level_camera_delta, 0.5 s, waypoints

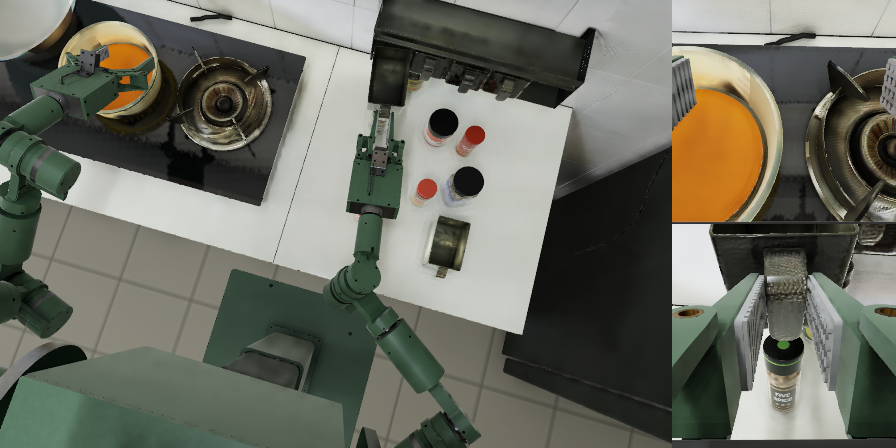R 95 917 356, 14 36 92, 99 -1 -15, 21. L -401 877 472, 22 65 73, 96 -3 -27, 85. Base. Camera 1135, 0 99 16, 100 0 0

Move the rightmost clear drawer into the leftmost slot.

R482496512493516501488 L500500500 B500500500
